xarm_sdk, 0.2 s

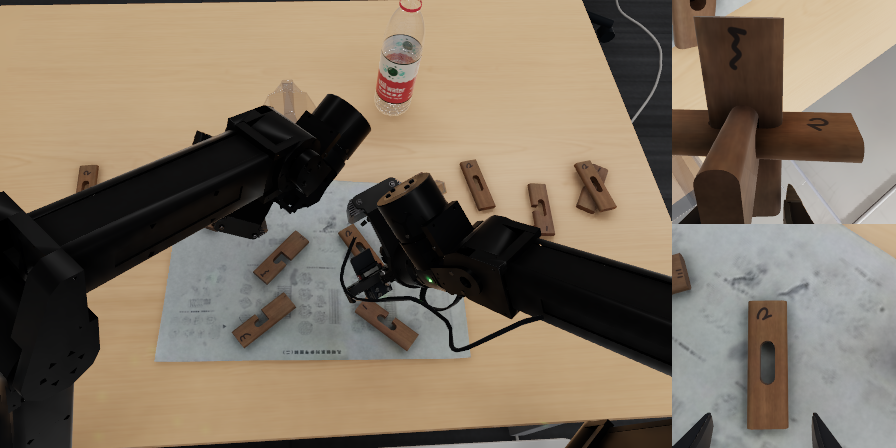R 284 -92 62, 46 26 -85, 50 -87 0, 45. L 421 93 130, 68 44 -59, 0 80 60, 28. Camera -1 4 704, 46 -5 -88, -5 -100 3
right.set_servo_cartesian([284.3, -92.3, 62.1, 180.0, -31.7, 30.1])
right.set_gripper_position(439)
left.set_servo_cartesian([421.1, 92.5, 130.2, 134.4, 32.6, 150.9])
left.set_gripper_position(270)

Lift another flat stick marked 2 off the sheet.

right.set_servo_cartesian([284.8, -91.7, 44.1, 179.9, -31.3, 30.2])
right.set_gripper_position(450)
left.set_servo_cartesian([421.1, 92.5, 130.2, 134.5, 32.7, 151.0])
left.set_gripper_position(1)
